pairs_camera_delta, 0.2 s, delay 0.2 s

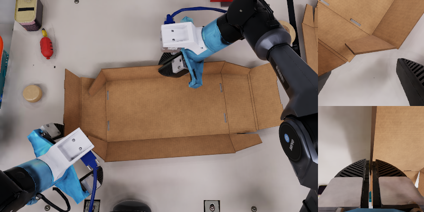R 13 -95 682, -62 28 73, 9 95 -29, 3. L -175 106 629, 25 -9 96, 62 78 -8, 95. Camera 834, -1 -27 -96

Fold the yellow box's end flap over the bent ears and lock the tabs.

R: rotation rx=-0.1 ry=+0.0 rz=+0.1 grip=-3 | L: position x=+8 y=-4 z=+2 rotation rx=+10.0 ry=-17.9 rz=+0.7 grip=+1
